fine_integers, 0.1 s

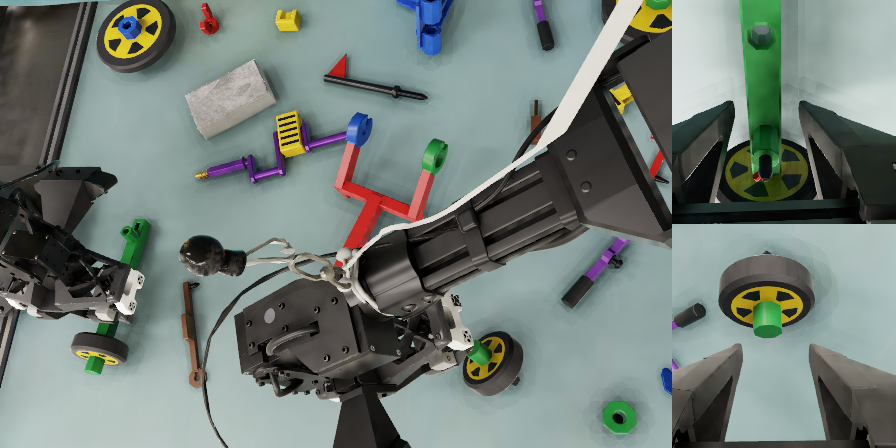R -131 -119 82, 14 -49 -86, -28 81 -51, 36. L -99 277 31, -16 1 -99, -2 -100 0, 35. Camera -244 -205 707, 34 29 -89, 10 -96 -27
-13116,-11919,8158,-4859,29292,-8144,3567,-9893,27745,3085,-31264,231,2500,3452

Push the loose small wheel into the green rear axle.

-13088,-11918,8172,-4854,29286,-8153,3586,-9814,27825,3083,-31267,232,2502,256
